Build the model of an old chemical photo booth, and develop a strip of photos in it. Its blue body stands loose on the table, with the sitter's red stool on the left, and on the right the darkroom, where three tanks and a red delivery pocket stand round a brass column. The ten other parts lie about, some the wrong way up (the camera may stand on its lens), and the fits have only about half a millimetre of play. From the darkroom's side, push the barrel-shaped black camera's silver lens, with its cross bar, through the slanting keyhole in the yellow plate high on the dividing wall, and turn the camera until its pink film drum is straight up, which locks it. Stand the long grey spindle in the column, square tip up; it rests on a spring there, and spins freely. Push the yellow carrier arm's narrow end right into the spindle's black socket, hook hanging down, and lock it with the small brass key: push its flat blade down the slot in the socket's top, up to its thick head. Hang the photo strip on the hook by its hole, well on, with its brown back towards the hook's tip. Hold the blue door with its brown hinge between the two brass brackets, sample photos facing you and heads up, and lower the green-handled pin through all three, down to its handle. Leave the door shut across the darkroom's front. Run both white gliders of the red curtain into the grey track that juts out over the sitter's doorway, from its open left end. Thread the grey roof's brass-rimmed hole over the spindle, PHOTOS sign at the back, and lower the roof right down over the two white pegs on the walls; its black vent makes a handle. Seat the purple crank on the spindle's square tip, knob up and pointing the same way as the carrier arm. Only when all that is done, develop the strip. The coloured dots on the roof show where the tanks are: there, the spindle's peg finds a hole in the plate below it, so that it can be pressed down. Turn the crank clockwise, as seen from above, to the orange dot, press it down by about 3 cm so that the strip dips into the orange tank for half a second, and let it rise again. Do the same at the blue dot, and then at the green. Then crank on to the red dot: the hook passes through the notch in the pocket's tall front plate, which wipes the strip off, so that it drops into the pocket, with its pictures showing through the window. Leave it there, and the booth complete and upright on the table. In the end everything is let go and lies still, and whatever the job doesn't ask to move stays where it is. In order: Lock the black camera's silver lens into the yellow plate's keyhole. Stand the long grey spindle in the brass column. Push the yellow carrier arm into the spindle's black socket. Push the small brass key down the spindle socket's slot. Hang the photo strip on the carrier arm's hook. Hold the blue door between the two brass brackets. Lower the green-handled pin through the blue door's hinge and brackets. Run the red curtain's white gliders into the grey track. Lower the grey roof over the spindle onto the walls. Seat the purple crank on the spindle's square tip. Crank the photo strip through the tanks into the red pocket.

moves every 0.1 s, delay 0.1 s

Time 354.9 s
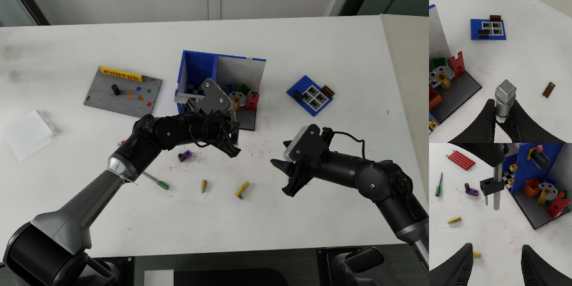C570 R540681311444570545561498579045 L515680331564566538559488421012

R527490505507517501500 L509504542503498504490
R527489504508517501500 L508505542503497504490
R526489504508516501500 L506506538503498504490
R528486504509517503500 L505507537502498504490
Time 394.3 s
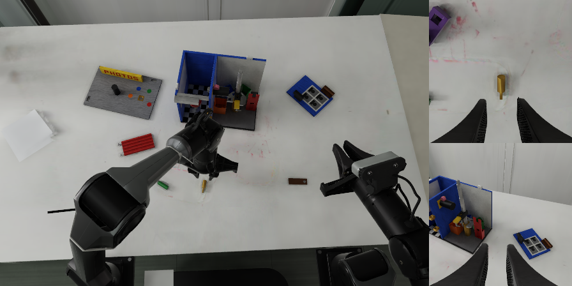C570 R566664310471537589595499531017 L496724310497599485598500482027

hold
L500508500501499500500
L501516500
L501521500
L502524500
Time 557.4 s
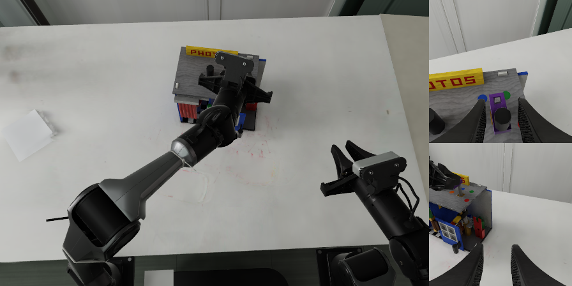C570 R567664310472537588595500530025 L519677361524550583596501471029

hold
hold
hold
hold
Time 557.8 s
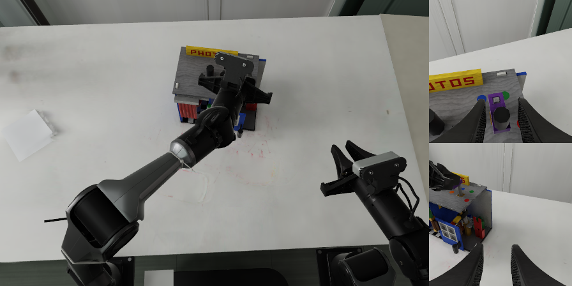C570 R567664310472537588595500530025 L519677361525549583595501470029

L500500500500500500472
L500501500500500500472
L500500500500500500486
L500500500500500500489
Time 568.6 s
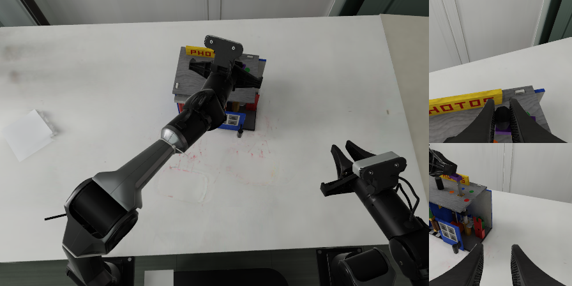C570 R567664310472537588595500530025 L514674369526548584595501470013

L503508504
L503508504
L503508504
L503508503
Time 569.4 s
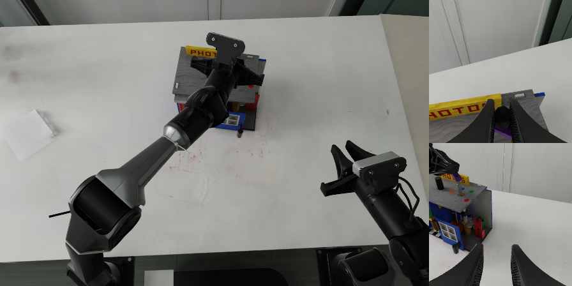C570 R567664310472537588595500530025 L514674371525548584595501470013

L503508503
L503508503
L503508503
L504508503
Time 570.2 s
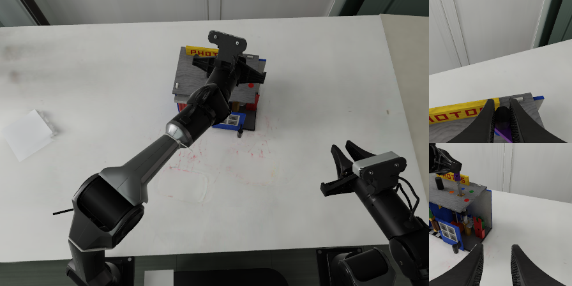C570 R567664310472537588595500530025 L515674372526548584596501471013

L504508502
L503509502
L502509501
L502509501
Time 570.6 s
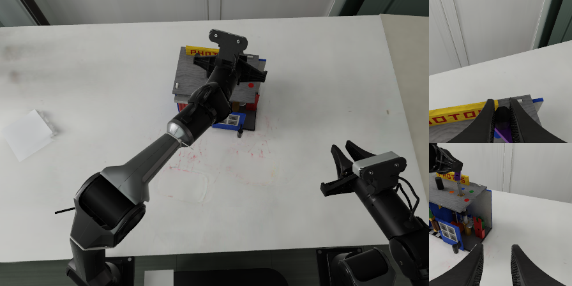C570 R567664310472537588595500530025 L516674372526548584596500471013

L502509501
L501509501
L501509500
L501509500
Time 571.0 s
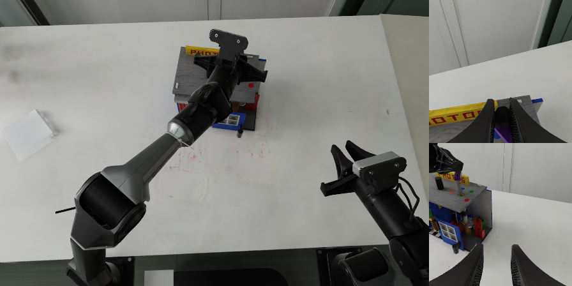C570 R567664310472537588595500530025 L516674373526548584596500471013

L501507500
L500505500
L500503500
hold
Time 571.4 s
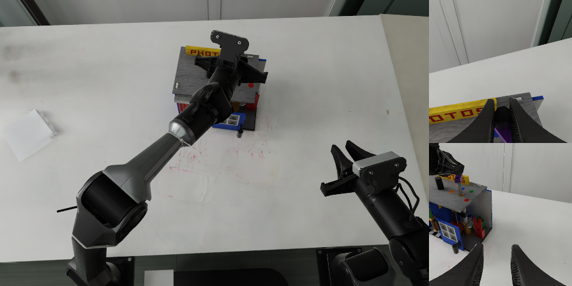C570 R567664310472537588595500530025 L517675373525549583596501470013

hold
L500502499
L500503500
L500503500
L500502500
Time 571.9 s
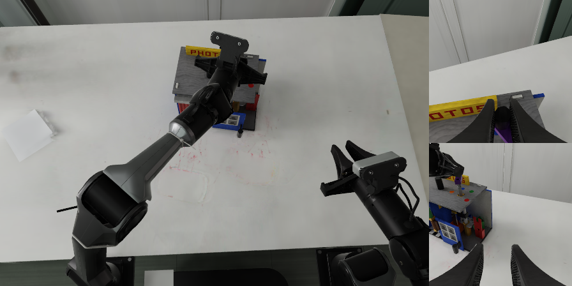C570 R567664310472537588595500530025 L516677372525550583596501470013

L501502500
L501501500
L501502501
L501503501
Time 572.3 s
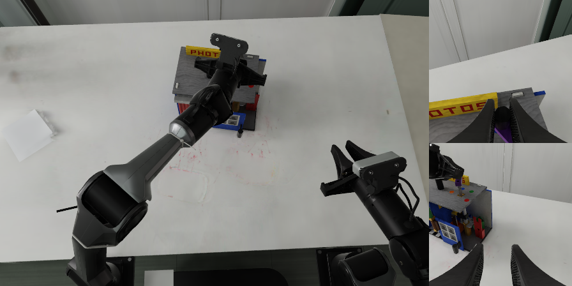C570 R567664310472537588595500530025 L516678372525550583596501471013

L501506501
L501508501
L501509501
L501509501
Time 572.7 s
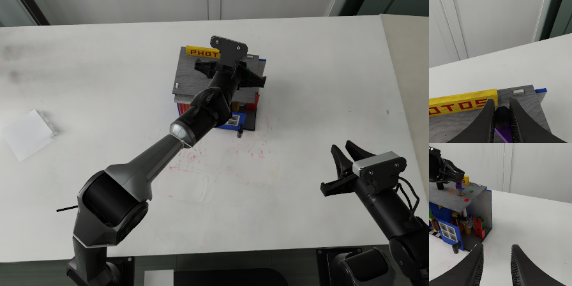C570 R567664310472537588595500530025 L516680372525550583596501471013

L501507500
L501506500
L501507500
L501508500
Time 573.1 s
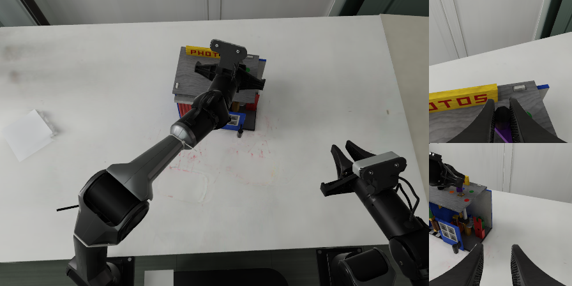C570 R567664310472537588595500530025 L516683372525550583596501471013

L501507500
L500506500
L500506500
L499506500
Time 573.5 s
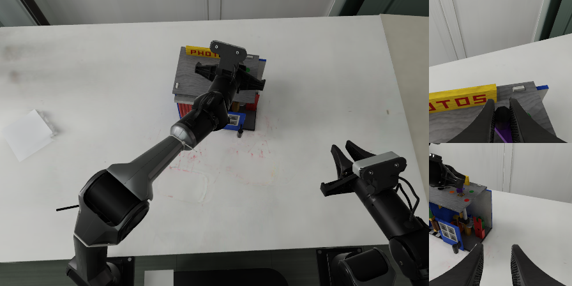C570 R567664310472537588595500530025 L516683373526548584596500470013

L499506500
L499506500
L499506500
L499506500
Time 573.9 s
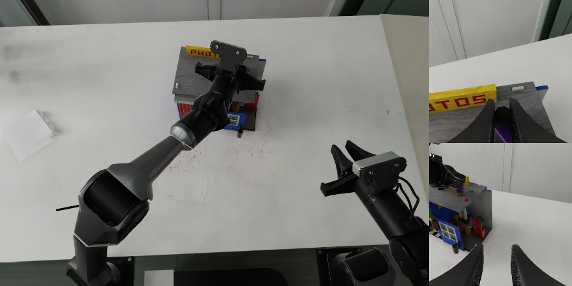C570 R567664310472537588595500530025 L517683373526548584595500470013

L499505500
L499505500
L499505500
L499505500
L499504500
L499504500
L500504500
L500504500
L500504500
L499504500
L499503500
L499503500
L500503500
L500503500
L500502500
L500502500
L500502500
L500502500
L500502500
L500502500
L501494499
L501486499
L500482499
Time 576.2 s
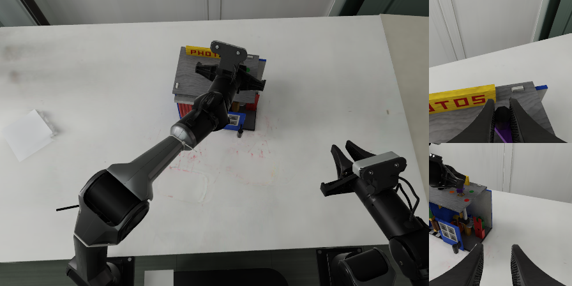C570 R567664310472537588595500530025 L517683372526548583595501470013

L499479500
L500476500
L500472500
L500470500502499497490
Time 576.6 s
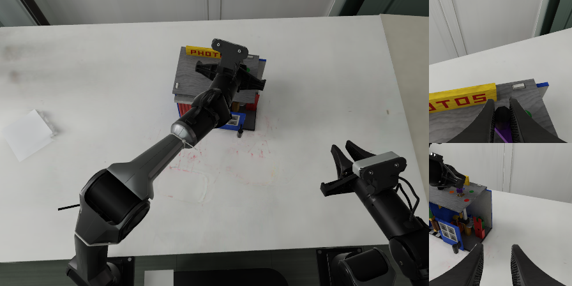C570 R567664310472537588595500530025 L516683372525552582595502469013

L501469501503500497490
L501469501504500496490
L502470501505500496490
L502470501505500495490
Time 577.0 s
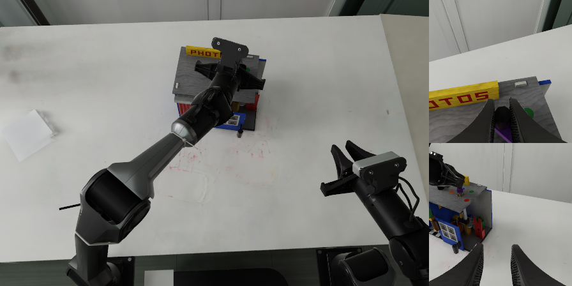C570 R567664310472537588595500530025 L516683372524554581595503470013

L502470501505500495490
L502469501505500495490
L501472501504500496490
L501476500504500496490
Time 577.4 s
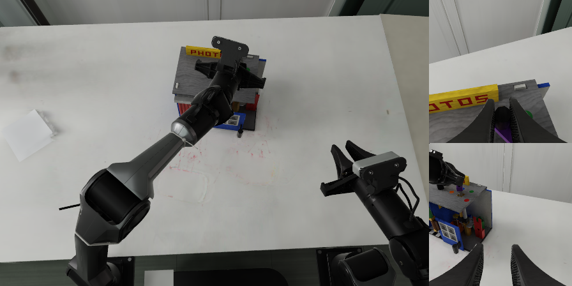C570 R567664310472537588595500530025 L516681373524552582595502470013

L500484500502500498490
L500493500
L501498500
hold
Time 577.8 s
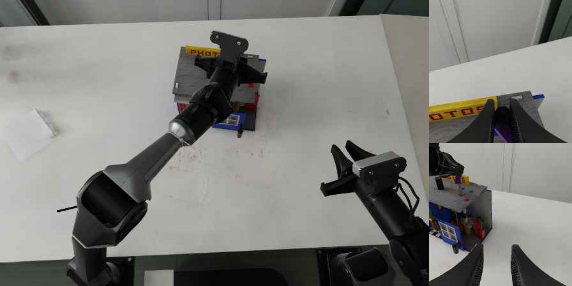C570 R567664310472537588595500530025 L516676373525550583596500471013

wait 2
L499500499
L498501499
L498501498
L497502498
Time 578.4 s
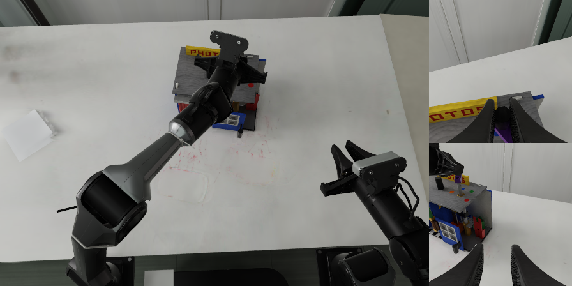C570 R567664310472537588595500530025 L516676373525550583596500471013

L497503498
L497503498
L497503497
L498503497
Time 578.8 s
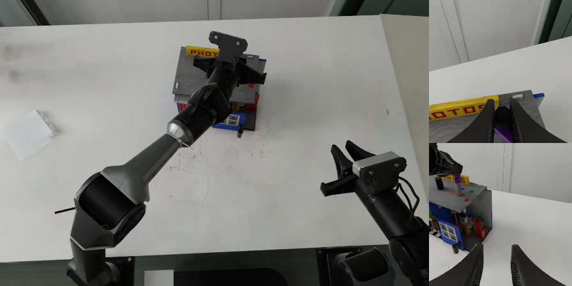C570 R567664310472537588595500530025 L516676372525550583596500471013

L498503497
L498503498
L498503498
L499503498
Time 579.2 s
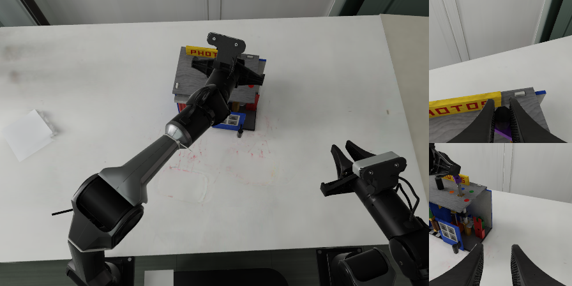C570 R567664310472537588595500530025 L515676371525550583596501471013

L499503497
L499502497
L500502497
L500502497
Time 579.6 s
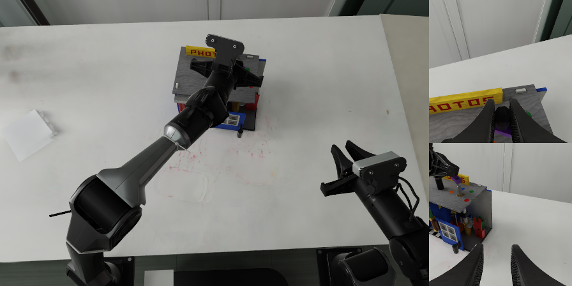C570 R567664310472537588595500530025 L514676370525551583596500471013

L500502497
L500502497
L500501497
L499501497
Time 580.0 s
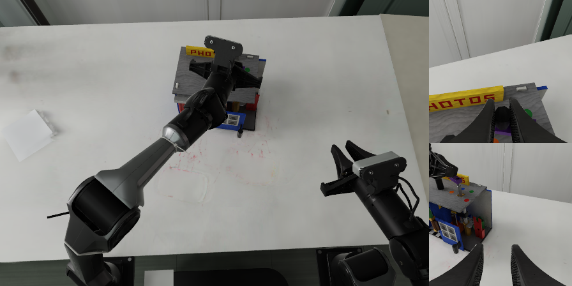C570 R567664310472537588595500530025 L513676369525550583596500471013

L499501496
L500502496
L500501496
L500501496
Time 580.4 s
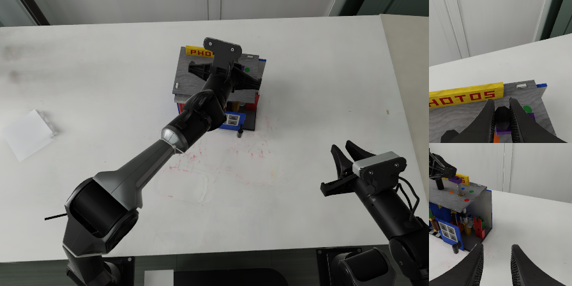C570 R567664310472537588595500530025 L513676368525550583596500471013

L500501497
L501500498
hold
hold
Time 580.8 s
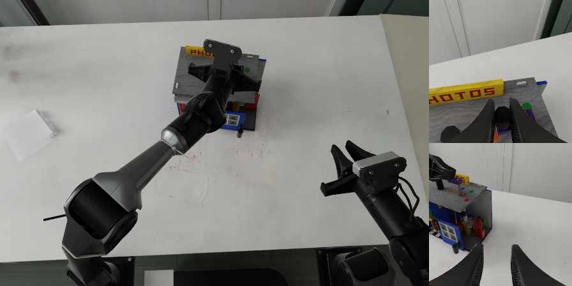C570 R567664310472537588595500530025 L513677368525551583596500471013

hold
hold
hold
hold
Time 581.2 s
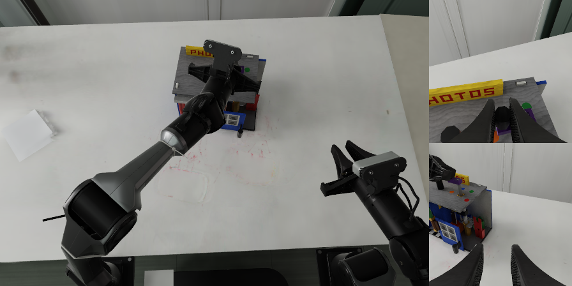C570 R567664310472537588595500530025 L513677368525550583596501471013

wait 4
L501501500
L501504500
L501505500
L501507500
L501510500
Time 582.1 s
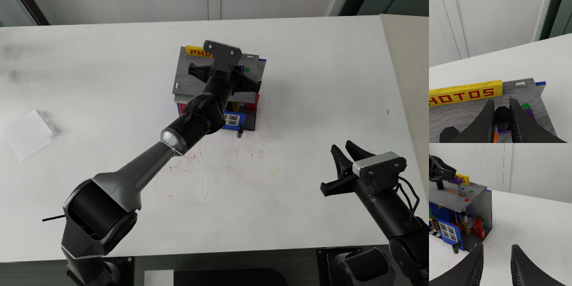C570 R567664310472537588595500530025 L513677368525549583596500471013

L501514500
L500516500
L501517500
L501517500
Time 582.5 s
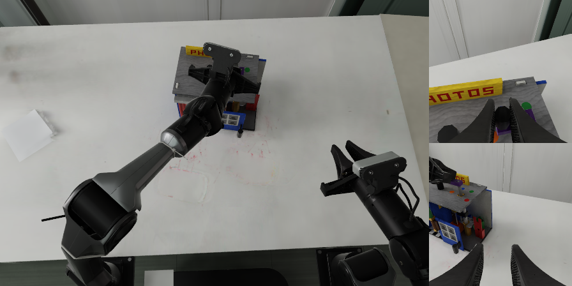C570 R567664310472537588595500530025 L513678368526548584596500471013

L501518501
L501519500
L500520500
L500518500
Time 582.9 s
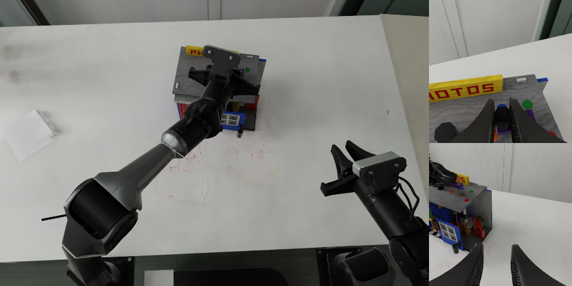C570 R567664310472537588595500530025 L513681368526548584596500471013

L500515500
L500513500
L500512500
L500512500
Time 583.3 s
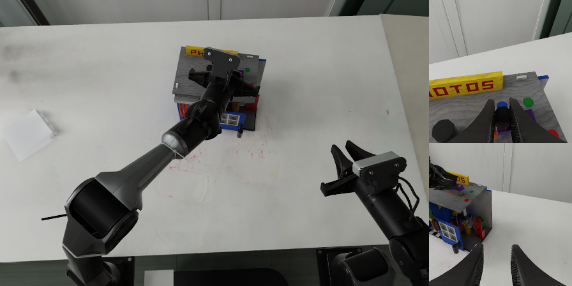C570 R567664310472537588595500530025 L513682368526548584596499470013

L500512501
L500510500
L500507500
L500503500
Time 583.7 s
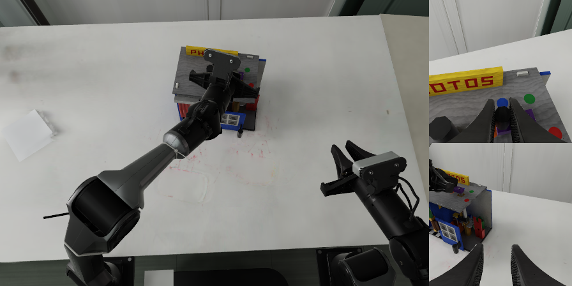C570 R567664310472537588595500530025 L513684368526549583596500470013

hold
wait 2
L499495500
L499489500
L499484500
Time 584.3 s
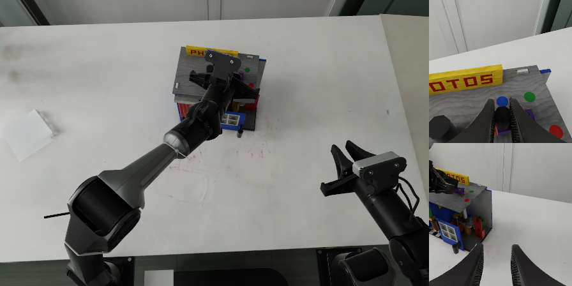C570 R567664310472537588595500530025 L513685368526550583595501470013

L499480500
L499477501
L499475501
L499478501
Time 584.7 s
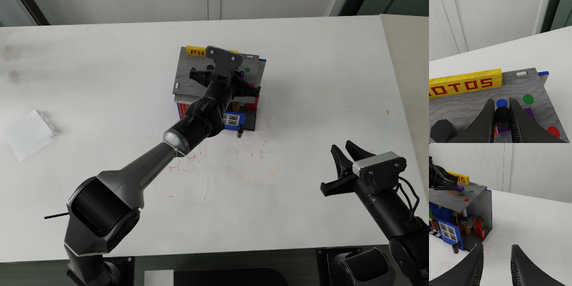C570 R567664310472537588595500530025 L513682368525551582595502470012

L498480500
L499484500
L499486500502499498490
L499487500502499498490
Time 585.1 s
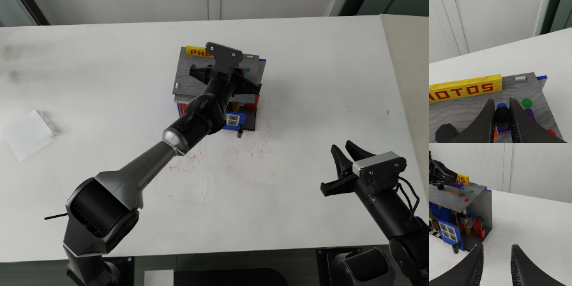C570 R567664310472537588595500530025 L513680368525551582595502470012

L499488500502499498490
L499488500
L499488500
L499489501
L499492501
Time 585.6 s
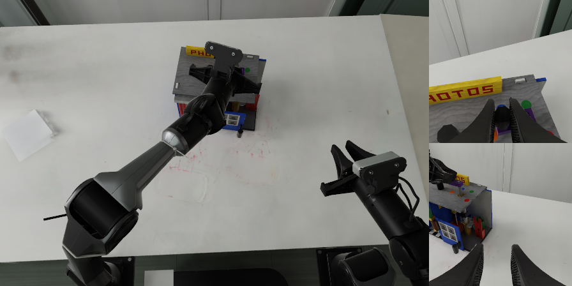C570 R567664310472537588595500530025 L513678367525550583595501470012

L499496501
hold
hold
hold
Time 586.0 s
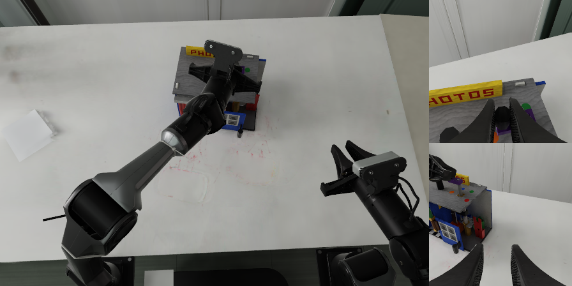C570 R567664310472537588595500530025 L513677368525550583596501470012

L499499502
L499499503
L500498504
L501498504
L501500504
L502502504
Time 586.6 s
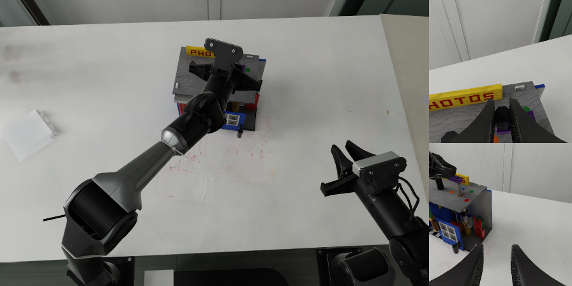C570 R567664310472537588595500530025 L513675368525549584595501470012

L501503504
L502503504
L502503504
L502503504
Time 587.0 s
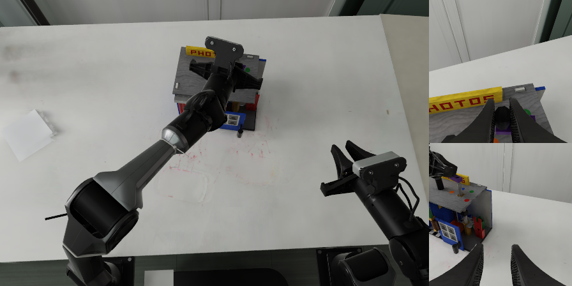C570 R567664310472537588595500530025 L514675369525549584595502470012

L502503504
L502503503
L501503502
L501503502
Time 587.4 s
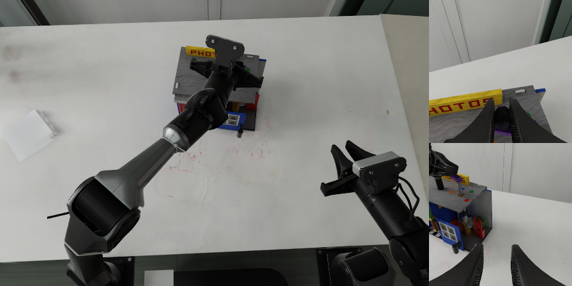C570 R567664310472537588595500530025 L514675370525549584595502470012

L501504501
L501503501
L501503501
L501503501
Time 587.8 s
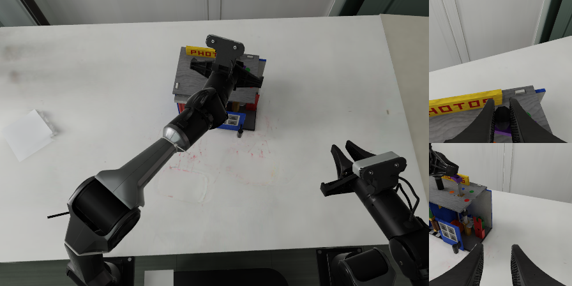C570 R567664310472537588595500530025 L514675370525549583595501470012

L501502501
L500501500
hold
hold
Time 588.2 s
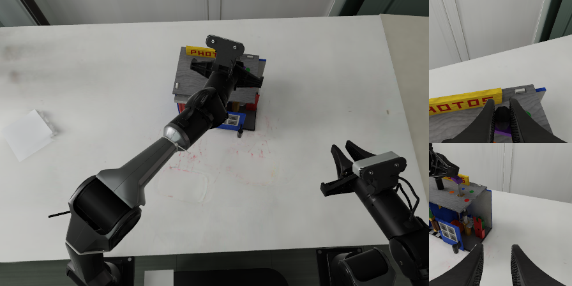C570 R567664310472537588595500530025 L514676370525550583596501471012

hold
L500500501
L501500501
L501500502
L502500503
L502499503
L502499503
L502499503
